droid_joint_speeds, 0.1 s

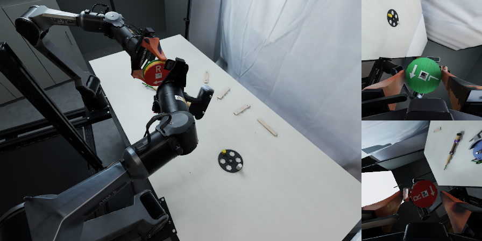R joints 8 53 -48 74 63 30, 190 -82 370, 37 90 -24, -42 -7 -90, 87. L joints -24 69 -56 -81 49 -23, 188 -17 362, 15 -96 -24, 40 -17 90, 82. Camera 14 -423 688, 33 51 -79, 84 -54 1

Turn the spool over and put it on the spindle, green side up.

[0.09, 0.27, -0.09, -0.43, -0.19, -0.01, 0.19, -0.13, 0.16, -0.06, 0.46, -0.03, -0.17, 0.59]
